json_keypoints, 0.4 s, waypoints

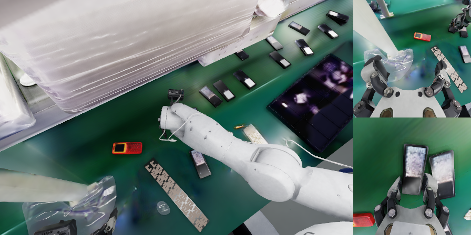R 570 -72 13, 35 -25 -90, -58 -81 0, 55. L 363 335 217, 80 -24 -55, -29 -96 0, 120. Camera 280 119 768, 36 -23 -91, -52 -86 1
{"right": {"points": [527.2, -41.8, 121.2, 591.6, -41.5, 13.1, 547.9, -102.8, 13.1]}, "left": {"points": [267.0, 363.0, 283.4, 342.8, 267.5, 216.8, 382.9, 401.8, 217.2]}}

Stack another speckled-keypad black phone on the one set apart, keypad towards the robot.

{"right": {"points": [528.2, -42.7, 121.0, 581.0, -59.4, 13.1, 560.8, -87.9, 13.3]}}
